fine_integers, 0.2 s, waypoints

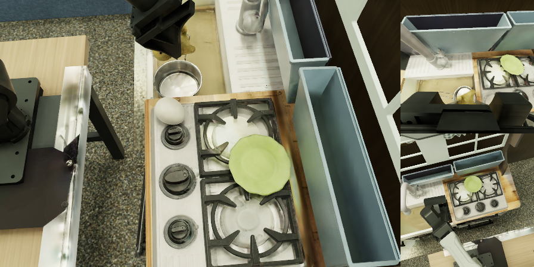R 285 91 90, 64 -6 -77, -7 -100 1, 38. Camera 303 -299 524, 2 45 -89, 100 -8 -1
28509,9117,9043,29190,-998,10513,3793

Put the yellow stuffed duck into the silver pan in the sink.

27644,10065,7803,29141,-1283,10293,3211
